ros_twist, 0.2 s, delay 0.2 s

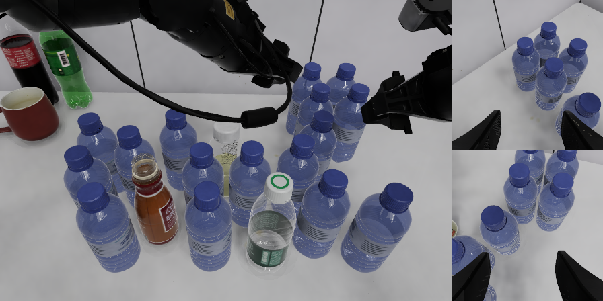R 347 -217 213, 64 18 -75, 27 -96 0, 52. L 422 -66 227, 57 -52 -64, -68 -73 -1, 52. Camera 34 -16 440, 72 0 -70, 1 -100 1

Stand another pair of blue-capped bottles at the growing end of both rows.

right_twist: {linear: {x: 0.012, y: 0.021, z: -0.003}, angular: {x: 0.00, y: -0.01, z: 0.05}}
right_gripper: {position: 0.053}
left_twist: {linear: {x: -0.019, y: 0.077, z: 0.016}, angular: {x: 0.00, y: 0.01, z: 0.08}}
left_gripper: {position: 0.053}
